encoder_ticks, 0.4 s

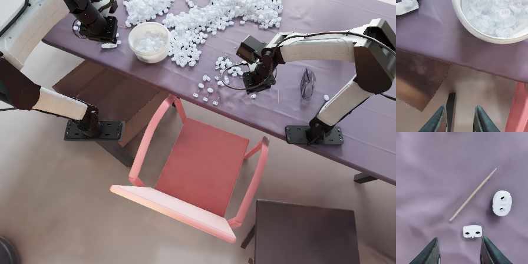R joints 54 90 53 -48 1 37, 164 -182 41, 6 6 -100, 29 -96 -4, 32. L joints -23 73 74 -74 -4 -14, 241 312 205, 29 -5 -96, -14 -99 1, 22. Camera -316 11 812, 37 1 -93, 3 -100 0
2658,3077,2652,1504,2056,2464,32,1790,2881,2891,1203,2005,1887,22

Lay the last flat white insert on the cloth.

2649,3087,2632,1515,2047,2411,33,1790,2881,2891,1203,2005,1887,22
